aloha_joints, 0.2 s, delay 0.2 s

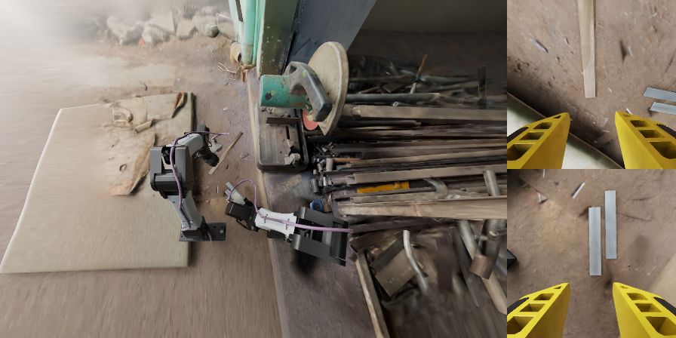R joints 71 85 23 -5 12 25, 117 31 120, 32 29 -90, 68 -73 1, 44. L joints 1 121 76 -45 1 34, 374 203 121, 1 -1 -100, -54 -84 0, 48. Camera 39 -5 886, 35 -5 -94, -2 -100 4
[0.018, 2.108, 1.333, -0.788, 0.014, 0.588, 0.50, 1.240, 1.481, 0.402, -0.090, 0.209, 0.443, 0.46]

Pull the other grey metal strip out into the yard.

[0.018, 2.108, 1.333, -0.796, 0.013, 0.588, 0.51, 1.240, 1.481, 0.402, -0.090, 0.209, 0.443, 0.47]
